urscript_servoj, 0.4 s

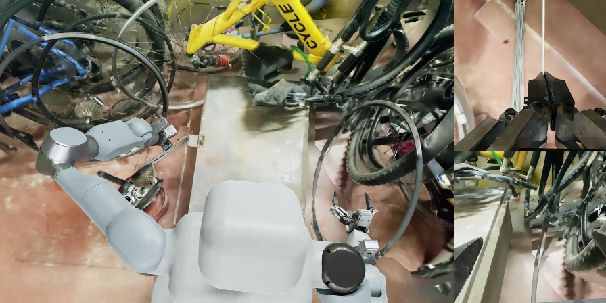R joints -146 70 60 133 36 16 -6, 252 -369 419, 95 0 -31, 0 -100 1, 101. L joints -19 -37 105 -80 -73 18 13, 468 308 143, 20 -24 -95, -75 -66 0, 2. Camera -25 38 1526, 33 2 -94, 8 -100 1
servoj([-2.5403, 1.2174, 1.0488, 2.3244, 0.6327, 0.2749, -0.1114]) # right
rq_move(0) # right
servoj([-0.3292, -0.6452, 1.8246, -1.3950, -1.2807, 0.3072, 0.2341]) # left
rq_move(251) # left

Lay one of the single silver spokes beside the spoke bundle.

servoj([-0.0198, -0.8313, 1.7433, -1.0633, -1.2770, 0.1506, 0.2485]) # left
rq_move(255) # left
